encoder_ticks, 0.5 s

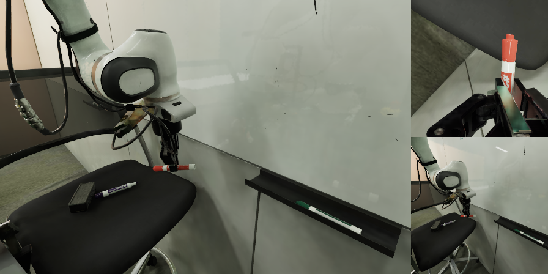R joints 10 26 -6 -132 17 167 45, 561 19 5, 16 4 -99, 82 55 16, 18. Camera 168 -373 310, 75 54 -37, 58 -81 -1
2157,2342,1976,549,2237,3945,2559,18

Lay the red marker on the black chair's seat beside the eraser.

2275,2350,1962,547,2181,3932,2619,0
